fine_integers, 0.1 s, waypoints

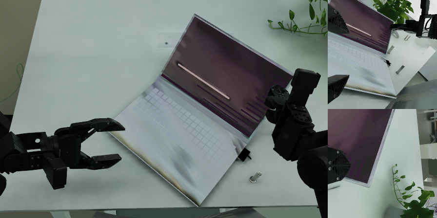R 583 -362 159, 81 -21 -55, -25 -97 -1, 0. L 426 71 165, 24 -88 -41, -68 14 -72, 77. Camera 145 -3 866, 47 -4 -88, -2 -100 4
58263,-36221,15889,26475,-3435,14292,0,42616,7071,16528,11153,-21974,15700,7703

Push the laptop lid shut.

59138,-37308,14610,26455,-3377,14183,0,43310,5932,16027,9743,-22747,15440,7656
